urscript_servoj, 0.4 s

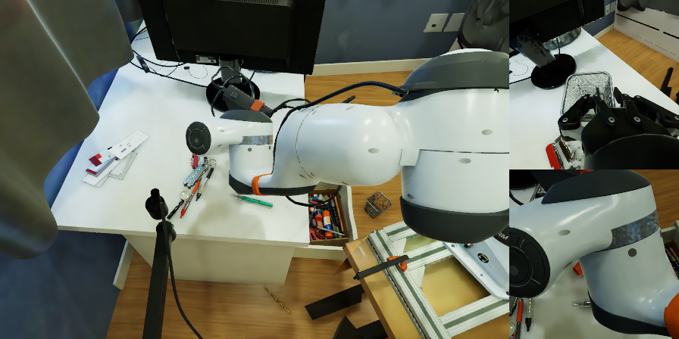R joints 98 63 -50 -101 -2 134 -57, 482 397 86, 51 -55 -66, -81 -57 -14, 39. Camera -115 606 800, 54 -18 -83, -32 -95 0
servoj([1.7079, 1.1002, -0.8747, -1.7568, -0.0404, 2.3346, -1.0018])
rq_move(142)

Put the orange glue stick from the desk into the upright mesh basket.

servoj([1.7391, 1.0356, -0.8958, -1.7664, -0.0445, 2.2769, -1.0136])
rq_move(143)
